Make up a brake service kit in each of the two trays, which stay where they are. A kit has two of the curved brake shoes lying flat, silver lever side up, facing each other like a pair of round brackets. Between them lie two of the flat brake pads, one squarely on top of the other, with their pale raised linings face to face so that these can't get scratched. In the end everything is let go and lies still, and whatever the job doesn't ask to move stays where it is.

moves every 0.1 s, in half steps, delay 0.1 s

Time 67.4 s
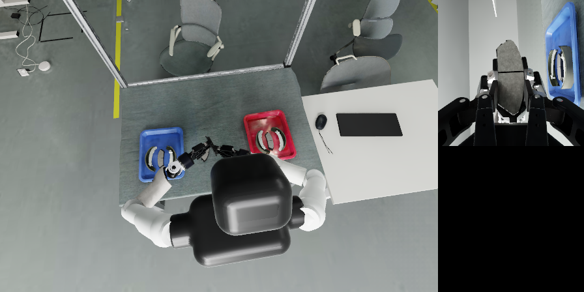C568 R489760348405503531502600496036e597741302 L487760357579498561498600505038e409739275

L500500500500500500464
L500500500500500500464
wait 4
R500502500500500500523
R500502500500500500523
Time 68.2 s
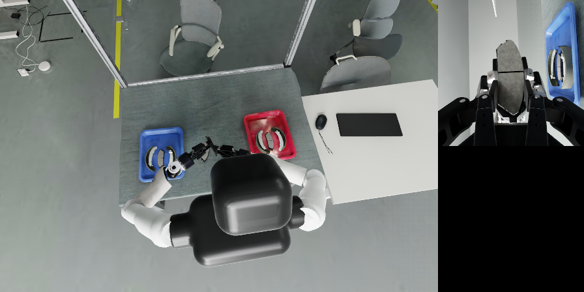C568 R489760348405503531502600496037e597741302 L487760357579498561498600505038e410739275

R500502500500500500520
hold
hold
hold
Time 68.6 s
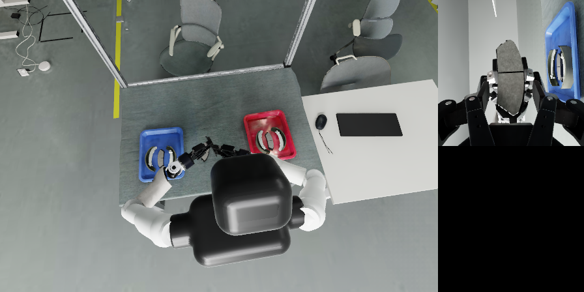C568 R489760348405503531502600496057e597741302 L487761357579498561498600505038e409739275

hold
R508500497 L491500493
R515498494 L480502485
R533498492 L460508480497502508490
R548498490498498500500 L446512479496504516490
R555500497494494497500 L437518489494506525490
